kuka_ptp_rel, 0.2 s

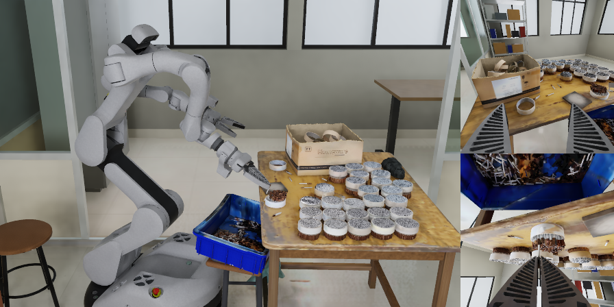R joints 53 9 -159 -121 -28 -75 53, 571 -72 83, 84 -9 -53, 9 100 -2, 3. L joints 128 -4 -9 -164 -5 17 -5, 336 269 183, 93 2 -38, 2 -100 -1, 119. Camera 1021 -1732 843, -32 88 -34, 94 34 0

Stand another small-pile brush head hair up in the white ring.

R: PTP_REL {A1 -2.34, A2 1.14, A3 -3.08, A4 1.76, A5 -9.04, A6 -0.69, A7 6.09}
R: GRIP(0.0)
